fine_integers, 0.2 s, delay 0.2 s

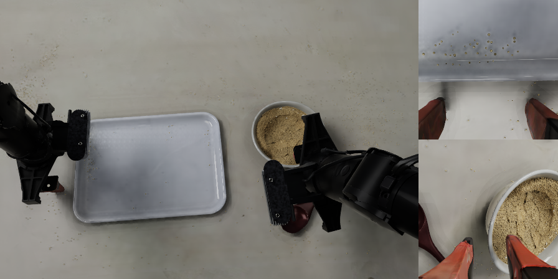R 270 -147 77, 44 9 -89, 88 16 45, 30. L 312 260 18, 2 -6 -100, -100 0 -2, 67. Camera 64 9 642, 42 -2 -91, -4 -100 0
27039,-14668,7659,17896,21582,5151,2978,31224,26012,1764,21979,-22091,875,6698

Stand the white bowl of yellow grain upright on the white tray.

28445,-14613,4866,17908,21607,5018,2324,31223,26004,1763,21976,-22094,875,6773
